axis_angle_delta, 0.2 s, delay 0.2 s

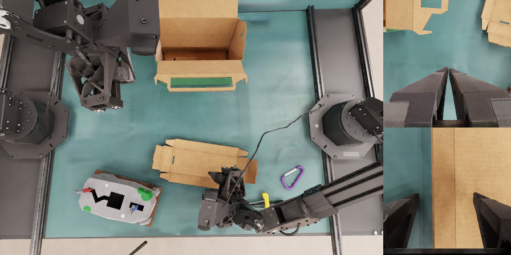R -174 -59 22, 34 47 -81, 94 -15 30, 51. L 30 115 302, 3 -31 -95, -99 -11 0, 0. Camera -137 12 681, 19 -2 -98, 0 -100 2

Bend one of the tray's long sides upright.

right position: 0.2 -0.1 -0.1; rotation: 0.19 -0.69 -0.70 0.5; gripper: 3.9
left position: -0.1 -0.2 0.1; rotation: -0.53 0.21 -0.82 0.2
